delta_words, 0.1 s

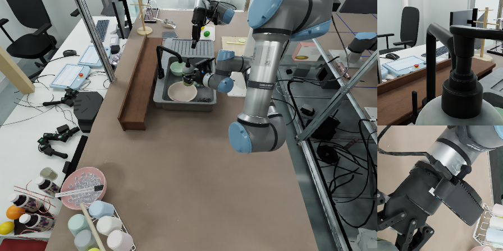R 30 570 914, -21 64 -74, -17 -77 -62, 0. L -1 744 911, -61 35 71, 76 0 65, 66. Camera 1003, 0 81 58, 100 -1 0

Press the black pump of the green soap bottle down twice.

R close 1 L right 32 up 16 away 3 cw 3 close 40
